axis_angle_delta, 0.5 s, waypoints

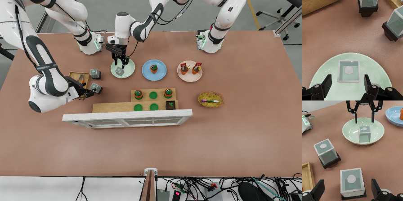R 431 -412 123, -63 34 -70, 50 87 -3, 86. L 234 -234 83, 44 -24 -87, -49 -87 0, 64. Camera 823 26 935, -33 -2 -94, 0 100 -2

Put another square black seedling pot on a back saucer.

right position: 3.1 -0.6 -2.8; rotation: 0.42 -0.10 0.90 3.9; gripper: 8.6
left position: 0.0 0.0 0.0
